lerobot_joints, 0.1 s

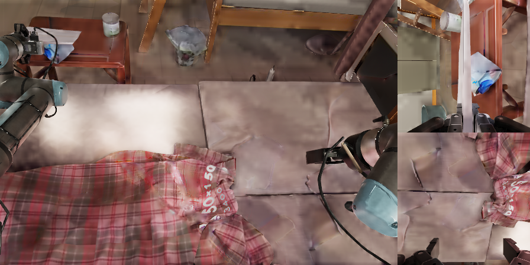R joints 46 -126 111 -95 -71 -42, 376 -422 417, 47 1 -88, -3 100 0, 87. L joints 83 -37 57 -170 -84 -93, 1001 408 248, 87 0 -49, -49 0 -87, 15. Camera -7 1 993, 62 -17 -77, -10 -99 13
{"right_j1.pos": 45.7, "right_j2.pos": -126.4, "right_j3.pos": 111.0, "right_j4.pos": -95.4, "right_j5.pos": -70.5, "right_j6.pos": -42.1, "right_grip.pos": 100, "left_j1.pos": 83.2, "left_j2.pos": -37.1, "left_j3.pos": 56.6, "left_j4.pos": -170.4, "left_j5.pos": -84.1, "left_j6.pos": -93.2, "left_grip.pos": 17}

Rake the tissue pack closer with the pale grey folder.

{"right_j1.pos": 45.7, "right_j2.pos": -126.4, "right_j3.pos": 111.0, "right_j4.pos": -95.4, "right_j5.pos": -70.5, "right_j6.pos": -42.1, "right_grip.pos": 100, "left_j1.pos": 83.6, "left_j2.pos": -38.8, "left_j3.pos": 59.7, "left_j4.pos": -171.8, "left_j5.pos": -84.4, "left_j6.pos": -93.0, "left_grip.pos": 0}
